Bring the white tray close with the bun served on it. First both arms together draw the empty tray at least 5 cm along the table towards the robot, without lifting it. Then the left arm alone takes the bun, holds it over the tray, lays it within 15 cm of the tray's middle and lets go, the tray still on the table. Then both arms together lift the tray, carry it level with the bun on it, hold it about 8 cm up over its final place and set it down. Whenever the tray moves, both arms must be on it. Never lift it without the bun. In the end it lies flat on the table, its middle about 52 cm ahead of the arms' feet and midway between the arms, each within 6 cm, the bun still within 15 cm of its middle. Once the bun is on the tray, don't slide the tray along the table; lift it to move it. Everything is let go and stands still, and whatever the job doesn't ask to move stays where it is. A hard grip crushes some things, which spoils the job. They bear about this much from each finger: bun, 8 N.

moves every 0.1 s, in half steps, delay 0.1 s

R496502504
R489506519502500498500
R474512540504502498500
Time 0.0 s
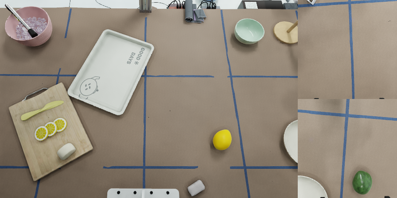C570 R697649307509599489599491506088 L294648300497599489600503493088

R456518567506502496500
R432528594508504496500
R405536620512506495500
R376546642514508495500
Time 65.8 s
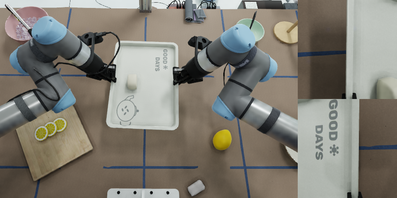C570 R528678331459591501591541496012 L467679334542591497591458495011

R498538500 L498538500
R500540500 L498540500
R500534500 L498534500
R500536500 L498536500
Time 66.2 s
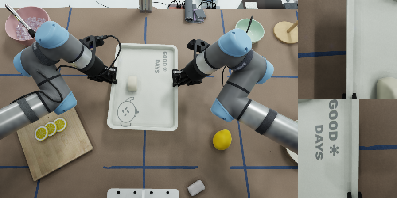C570 R528683331459591501591541496012 L467684334542591497591458495011

R498534500 L498536500
R498534500 L498534500
R498534500 L498534500
R498532500 L498532500
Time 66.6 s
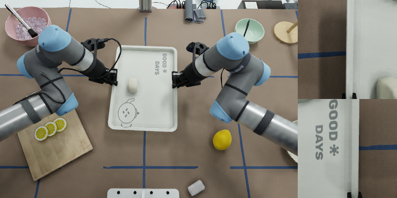C570 R528686331459591501591541496012 L467687334542591497591458495011

R498530500 L498530500
R498528500 L498528500
R500522500 L498522500
R500520500 L498522500
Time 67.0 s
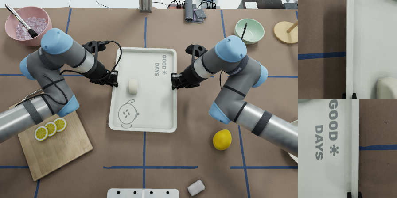C570 R528690331459591501591541496012 L467690334542591497591458495011

R500520500 L498520500
R498520500 L498520500
R498520500 L496520500
R498518500 L496518500
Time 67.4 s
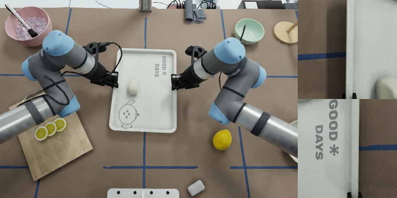C570 R528692331459591501591541496012 L467692334542591497591458495011

R498516500 L498518500
R500516500 L498516500
R500512500 L498514500
R498512500 L498512500
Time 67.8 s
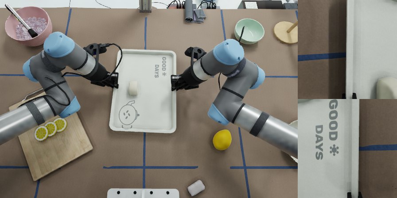C570 R528693331459591501591541496012 L467694334542591497591458495011

R498512500 L498512500
R498512500 L496512500
R498512500 L498512500
R498512500 L498512500
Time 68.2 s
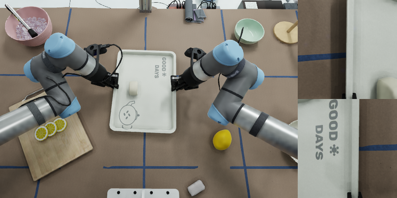C570 R528694331459591501591541496012 L467695334542591497591458495011

R500512500 L498512500
R500512500 L498512500
R498512500 L498512500
R498510500 L498510500
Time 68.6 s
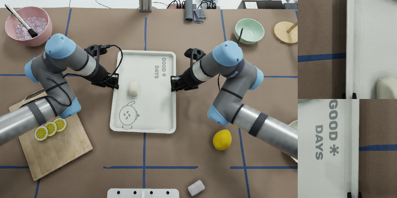C570 R528695331459591501591541496012 L467696334542591497591458495011

R498510500 L496510500
R498510500 L498510498
R498510500 L498510498
R500508500500502500514 L498508498500500502514
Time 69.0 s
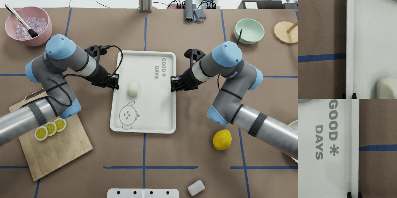C570 R528696331459591501591541497012 L467697334542591497591458495011

R500506500500502500513 L498506500500500502513
R500504500500502498513 L498506500500500502513
R500504500500502498513 L498506500500500502513
R500504500500500498508 L498504500500500500513
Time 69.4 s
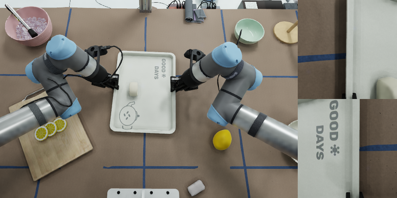C570 R528697331459591502591541496020 L466697334541591498591459495018

L498504498
L498504498
hold
hold
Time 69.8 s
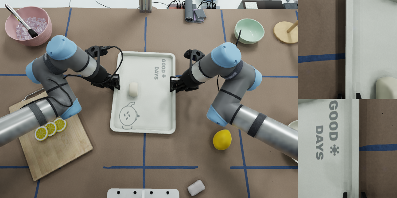C570 R528697331459591502591541496024 L467697334541591498591459495025

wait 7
R504490500 L496488502
R510480499 L492480502
R520458499500502500540 L482456503500500500540
R530436500500502500540 L470434506500500500540
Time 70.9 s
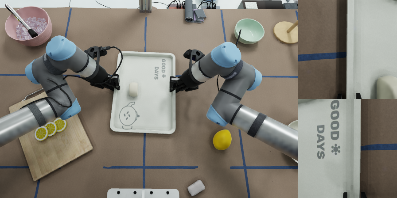C570 R528696331459591501591541496024 L466697334541591497591459495025

R542410499500502500540 L458408507500500500540
R552390499500500500540 L448388505500500500540
R554384499500500500540 L446382505500500500540
R554386499500500500536 L448384505500500500540
